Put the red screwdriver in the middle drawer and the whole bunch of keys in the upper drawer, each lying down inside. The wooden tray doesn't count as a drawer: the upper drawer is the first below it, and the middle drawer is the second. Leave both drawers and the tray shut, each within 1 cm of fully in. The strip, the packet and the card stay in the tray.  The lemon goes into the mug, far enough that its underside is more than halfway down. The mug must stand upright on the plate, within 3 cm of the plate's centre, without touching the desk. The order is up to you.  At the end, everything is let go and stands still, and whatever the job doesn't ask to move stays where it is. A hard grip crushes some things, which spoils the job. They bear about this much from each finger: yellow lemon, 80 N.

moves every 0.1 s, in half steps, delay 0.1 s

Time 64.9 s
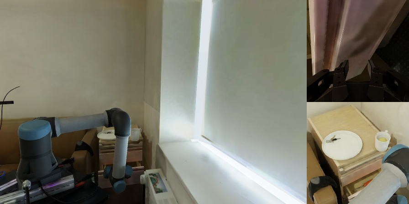C507 R420704538446564555545577454039

R491500533
R490500535
R490500535
R491500533
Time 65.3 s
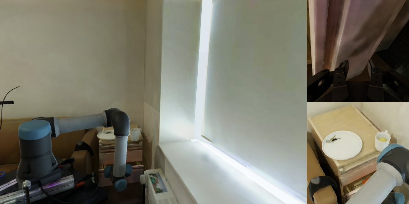C507 R419704544446564555545577454039

R491500533
R491500533
R491500533
R491500533
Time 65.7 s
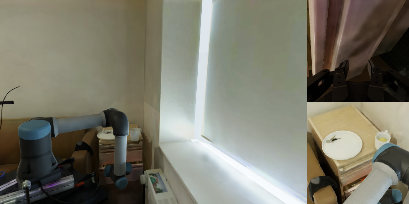C507 R417704550446564555545577454039

R491500533
R491500533
R491500533
R490500535
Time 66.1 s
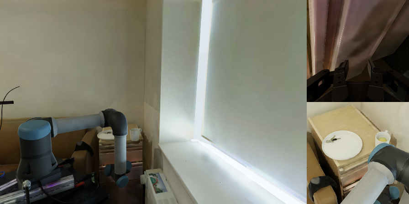C507 R416704556446564555545577454039

R491500533
R491500529
R492500523
R498484502
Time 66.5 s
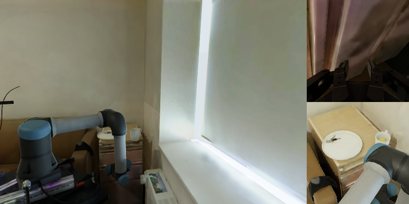C507 R414704561446564555545577454039

R503468480
R522440475504504503500
R539424486507510505500
R556414505515520509500
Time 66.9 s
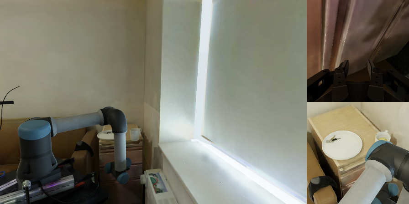C507 R416698558446563556543578454039

R562414518520526511500
R568412529522528514500
R570410530522528514500
R572410530522528512500
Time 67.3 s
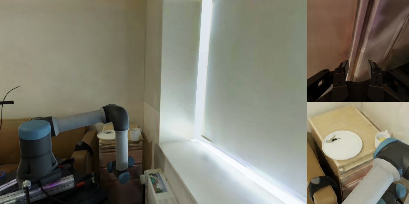C507 R425685560451553569532585457039

R572410530522530512500
R572412530522530514500
R570414528522528514500
R544446517513518508500
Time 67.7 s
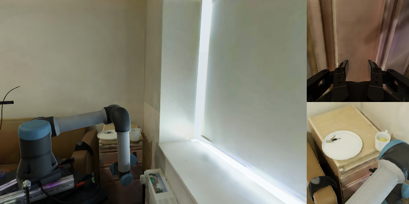C507 R439666567463537585516593467039

R517478507506508503500
hold
hold
hold
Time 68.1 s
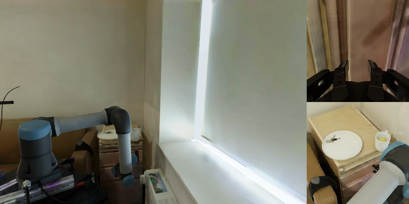C507 R443661568467532589512595470039

hold
R498502510
R496504522502500502500
R493508531
R492506525
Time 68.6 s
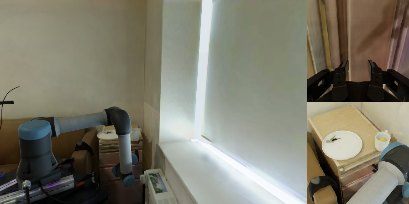C507 R443662571467532589511595470039

R493506517
R494506511
R497508508
R497508504
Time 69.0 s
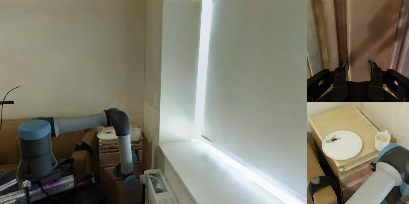C507 R442663574467531589511595471039

R498510500
R498512498
R499512496
R499516494
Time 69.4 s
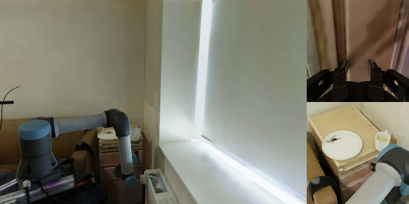C507 R442663574467531589511595471039

R500516490
R500514486
R502514476
R505514468494500501500
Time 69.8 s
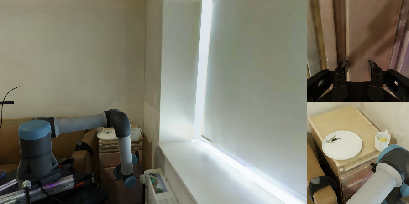C507 R443663573466530589512595472039

R506514463494500501500
R506514463494502501500
R506514463
R506514464494502501500
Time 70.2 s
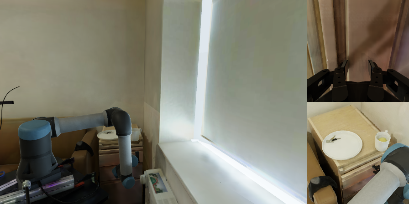C507 R444663567466531589512595471039

R506512464494500501500
R506512464492500499500
R506512464494502499500
R506512464494502501500
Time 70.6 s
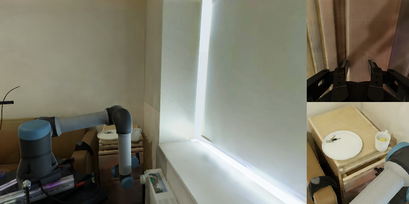C507 R445663562466533588513594470039

R506512464494502501500
R506512463492500501500
R506512463494500499500
R506512463494500501500
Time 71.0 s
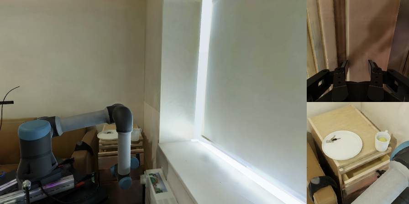C507 R447663557467534588513594468039

R506512464494502501500
R506512464492502501500
R506510464494502499500
R506510463494500499500
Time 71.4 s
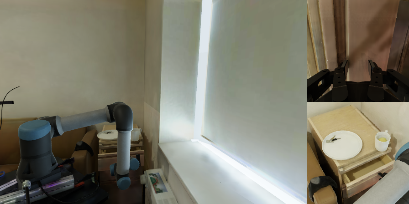C507 R448663550467536587513593467039

R506510463494500499500
R506510463492500501500
R506510464492500501500
R506510464494500499500
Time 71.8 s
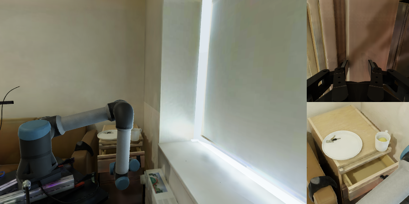C507 R449663544467538587514593465039

R506510463
R506510463494500499500
R506510463492500501500
R506510464492500501500
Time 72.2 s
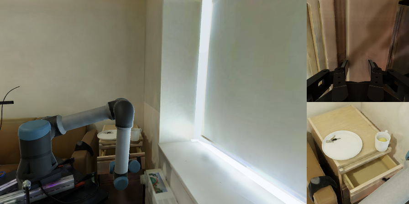C507 R451663539468539586515592464039

R506508463494500499500
R506508463494500499500
R506508461494500499500
R506508463494500499500
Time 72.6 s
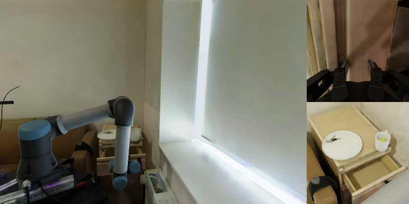C507 R452663534468540586515591462039

R506508463494500499500
R506508464494500499500
R503500472
R502492478
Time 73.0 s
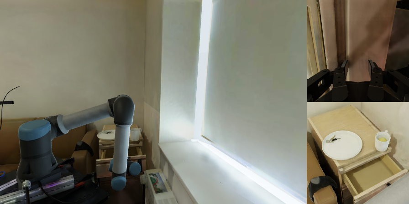C507 R453663528468542585515591461039

R504484474
R509478467
R508456475
R504438490
